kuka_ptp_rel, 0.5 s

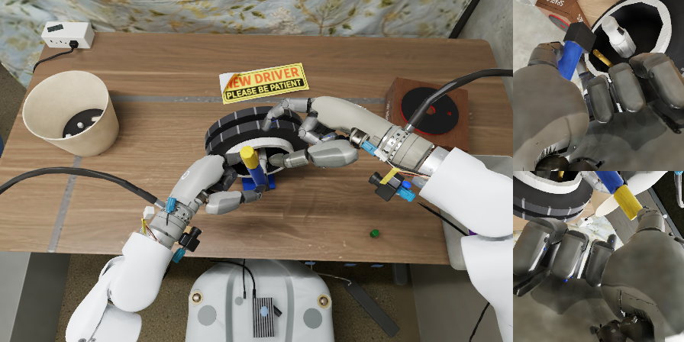R joints -60 -38 5 -149 3 -31 42, 409 -22 375, -14 80 -58, -98 -18 -1, 44, tips -40 -147 235, -37 -203 236, -9 -152 134, 12 -153 130, 32 -156 123. L joints 82 33 15 -147 21 23 -4, 406 -2 241, 13 -81 -56, 98 17 -2, 19, tips -51 154 226, -52 184 227, -23 155 128, -2 156 126, 18 165 120. Camera 163 4 823, 41 0 -91, 0 -100 0

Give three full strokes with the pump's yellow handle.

R: PTP_REL {A1 -1.66, A2 -0.08, A3 -5.49, A4 -1.82, A5 -4.09, A6 -0.96, A7 -4.38}
R: GRIP(42.8)
L: GRIP(0.0)
